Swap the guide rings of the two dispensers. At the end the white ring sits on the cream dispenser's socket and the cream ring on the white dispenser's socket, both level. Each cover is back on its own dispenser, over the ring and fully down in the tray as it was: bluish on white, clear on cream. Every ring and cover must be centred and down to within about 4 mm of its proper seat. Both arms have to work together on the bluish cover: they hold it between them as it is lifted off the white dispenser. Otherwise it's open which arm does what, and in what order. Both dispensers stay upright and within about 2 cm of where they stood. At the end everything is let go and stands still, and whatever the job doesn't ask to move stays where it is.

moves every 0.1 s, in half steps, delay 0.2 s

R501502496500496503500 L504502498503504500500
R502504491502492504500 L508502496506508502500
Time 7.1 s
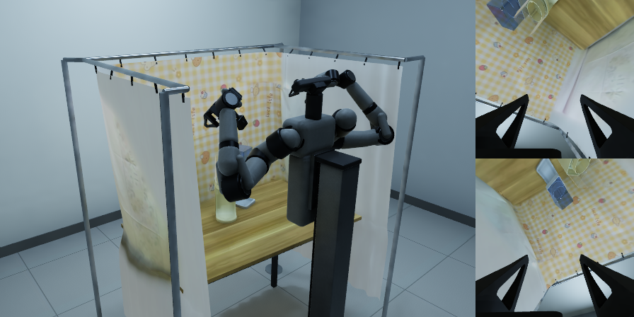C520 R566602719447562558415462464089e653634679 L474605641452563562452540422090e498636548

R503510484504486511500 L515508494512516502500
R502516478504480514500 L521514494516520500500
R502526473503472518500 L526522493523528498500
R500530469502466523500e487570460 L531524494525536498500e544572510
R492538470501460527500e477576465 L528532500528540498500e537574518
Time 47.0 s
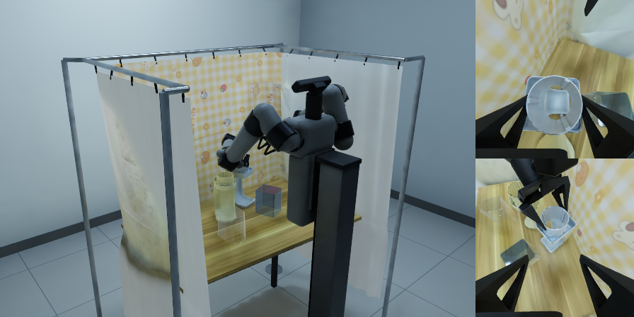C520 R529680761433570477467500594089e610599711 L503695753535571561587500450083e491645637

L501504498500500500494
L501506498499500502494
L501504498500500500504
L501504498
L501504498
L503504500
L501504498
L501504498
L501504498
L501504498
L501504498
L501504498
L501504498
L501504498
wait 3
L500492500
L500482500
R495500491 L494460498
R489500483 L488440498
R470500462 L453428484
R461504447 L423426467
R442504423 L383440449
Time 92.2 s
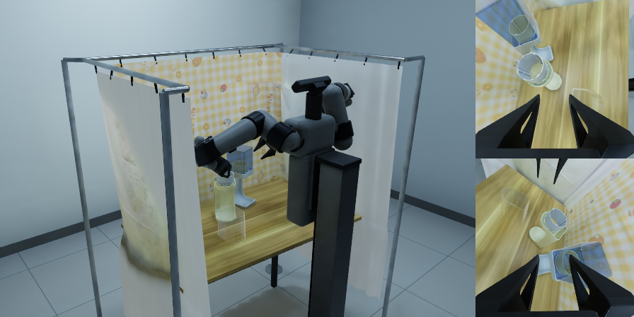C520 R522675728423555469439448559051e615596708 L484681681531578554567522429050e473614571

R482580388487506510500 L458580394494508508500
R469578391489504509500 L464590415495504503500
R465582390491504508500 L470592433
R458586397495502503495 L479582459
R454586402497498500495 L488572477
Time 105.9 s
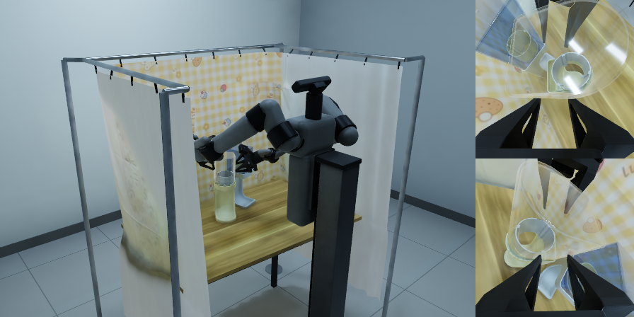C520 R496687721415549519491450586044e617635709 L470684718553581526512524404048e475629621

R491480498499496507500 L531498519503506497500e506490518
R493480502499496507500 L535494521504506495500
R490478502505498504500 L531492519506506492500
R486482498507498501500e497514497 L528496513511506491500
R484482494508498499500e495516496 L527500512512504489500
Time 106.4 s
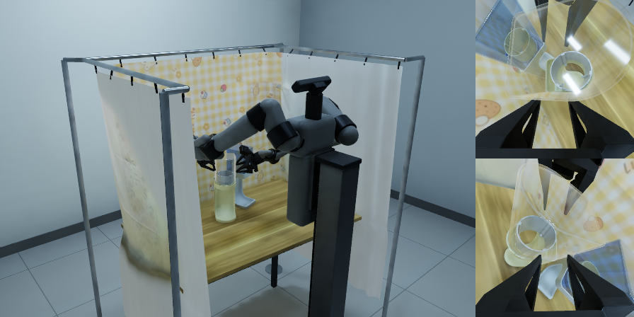C520 R496688722415549519491451587044e618637708 L471685718552581525511523403048e475628623

R485482490507498501500 L526504509512504489500
R486488486 L527506505509506489500
R485486487 L527504505505506491500
R485486487 L527502505504504493500
R485486487 L527500505502504494500
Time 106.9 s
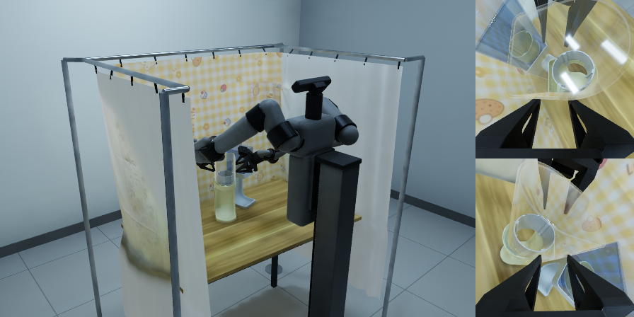C520 R496688723417551522489446584044e617639708 L470686719555578530512529405048e476630623

R485486487 L527500505502506494500
R486486488e498514496 L529500506502506494500
R486486488e498512496 L529500506502506494500
R487486487 L530500507502506494500
R487486487 L530500507502506494500
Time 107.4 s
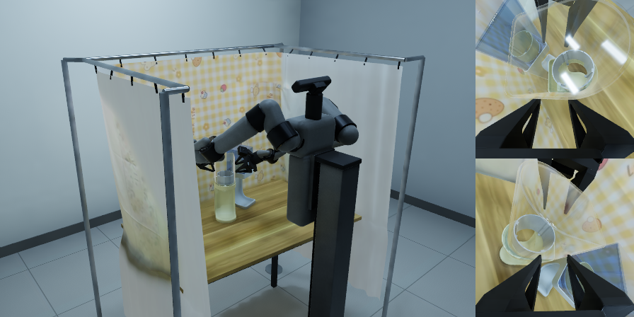C520 R496688722417551523489446583044e617640708 L470686719555578531512529405048e475630623

R488484490 L530500507502506494500
R488484490 L530500507502504494500
R487486487 L530500507502506494500
R487484484502496504500 L530496504505506494500
R489480483505498504500 L530494502508506494500
R490478481503498505500 L531494500508506494500
R488480480502496507500 L531494500505506494500
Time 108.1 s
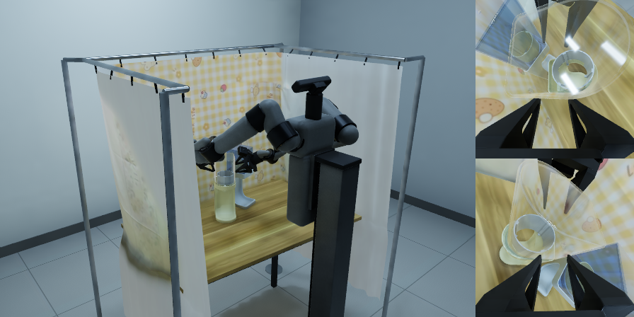C520 R496688722417551523489445583044e617641707 L470686718555577531512530405048e475630622

R487480484500496506500 L531494503502506494500
R489482485500498506500 L531496503502506494500
R490482487498498506500e502514494 L532496506501506496500
R489484488495498506500e502516494 L532498506500506494500
R488486490495496506500 L530498507500506494500
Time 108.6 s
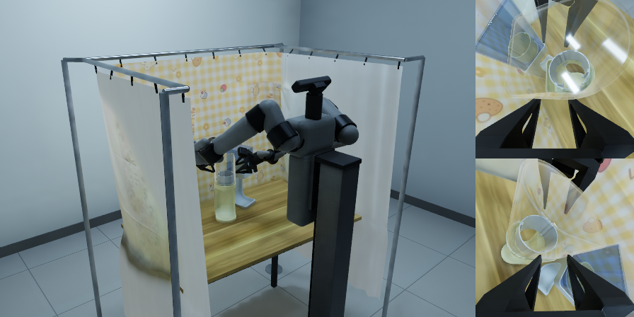C520 R496688720418552524489444582044e617641707 L470686717556577532512530405048e475630620

R486486488495496506500 L528500510498506493500
R486486491496496505500 L528500510498506493500
R485486493496498505500 L529498512500506494500
R486486491498496506500 L528498510501506496500
R486484491498496506500 L528498510501506496500
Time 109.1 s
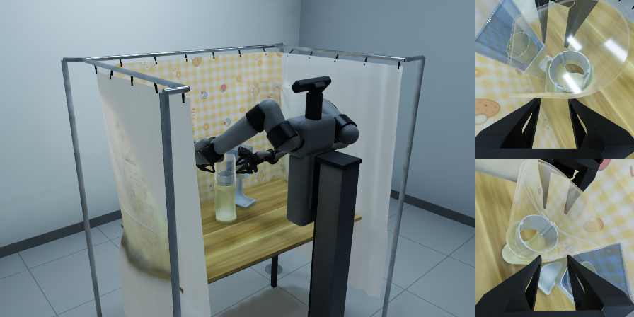C520 R496688720418552523489446583044e618643706 L470687717557577530512528405048e475630621

R486484491498496506500 L528498510501506496500
R486484491498496506500 L529498509501506496500
R488484490498496506500 L529498509503506497500
R488484490498498506500 L529498509503506497500
R488484490498498506500 L529498509503506497500
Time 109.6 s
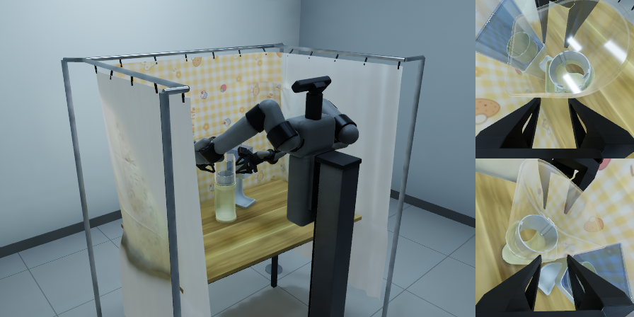C520 R496688721418552523489446583044e618642706 L470687717557577530512528405048e475630622

R488484490498498506500 L529498509503506497500
R492484491498496506500 L522498508503506497500
R496482492498498506500 L515496507503506497500
R511480493498498506500 L495496506503506497500
R524482496 L475494502
R532462509497500497500 L467468499
R537448521495504491500 L464444493
R524422525493506486500 L467418499
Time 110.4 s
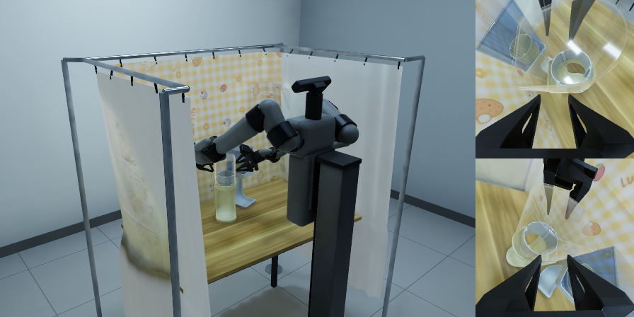C520 R498684718416550519488448585044e620639707 L468686717559575529510529405048e476630626

R514418524490508481500 L470406501
R507428519490506484500e486426523 L481426497e490450494
R503436515493504489500e487428518 L487438497e493452496
R503458518498504493500 L490456499
R503474518 L491468498
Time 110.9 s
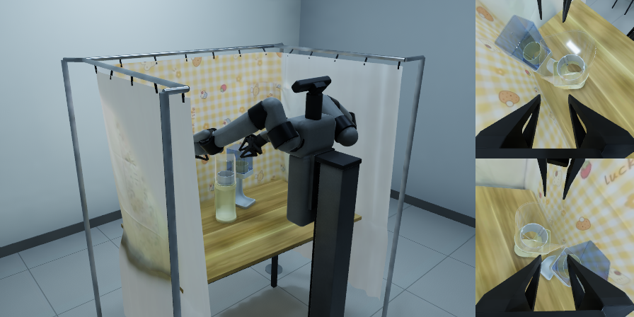C520 R502668721423562517486458590044e622626711 L463670717560575528509529405048e475623626

R505490512 L495486496
R506498508e500482500 L497494495
R505498509e500484500 L498492499
R504498508 L498492499
R502498510 L498492499
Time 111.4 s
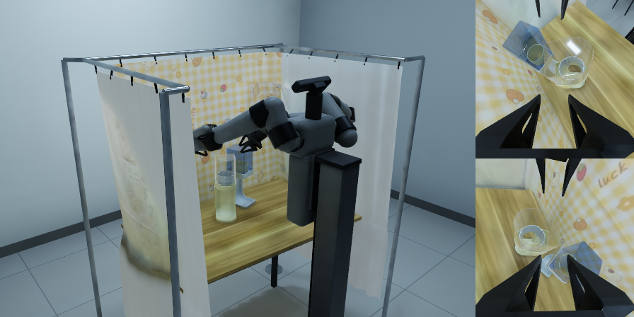C520 R502664723425564517486459590044e621620712 L462666717559575529510529405048e474619625

R502498510 L498492499
R504498508 L498492499
R504498508 L498494499
R502498507
R502498507
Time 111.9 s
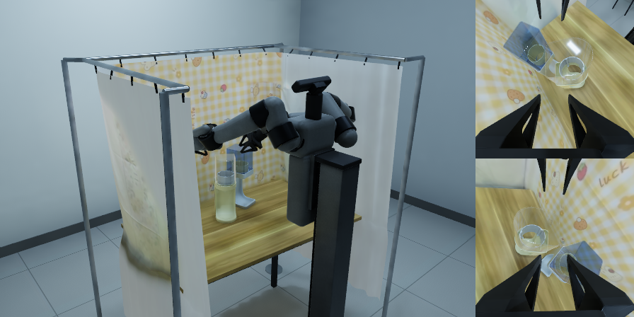C520 R502664723425564517486460590044e621620712 L462665717559575529510529405048e474619625

R502498507
R504498508
R504498508
R502498507
R502498507
R502498507
R502498507
R502498507
R502498507
R502500504
R502500504
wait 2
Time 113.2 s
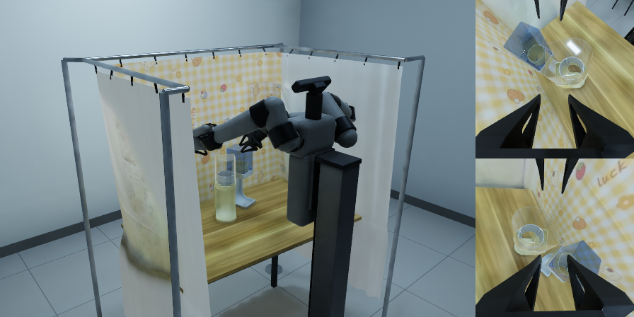C520 R502663723425564518486459590044e621619712 L462665717559575529510529405048e474619625

hold
hold
hold
hold
hold
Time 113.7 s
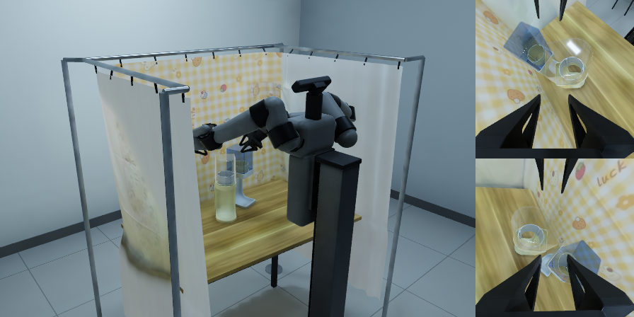C520 R502663724425564518486459590044e621619712 L462665717559575529510529405048e474619625

hold
hold
hold
hold
hold
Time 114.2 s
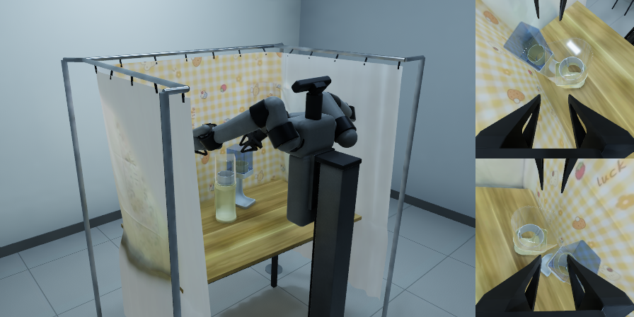C520 R502663724425564518487459590044e621619712 L462665717559575529510529405048e474619625

done
